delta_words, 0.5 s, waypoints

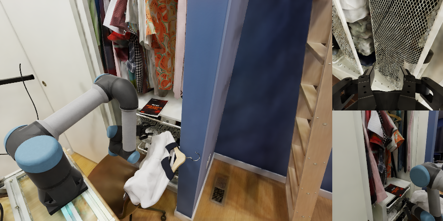R -110 752 869, 80 37 47, 19 -90 39, 45. Camera 636, -1 56 83, 100 1 0

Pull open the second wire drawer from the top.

R left 8 down 34 away 1 tipnear 14 cw 3 tipleft 5 close 5
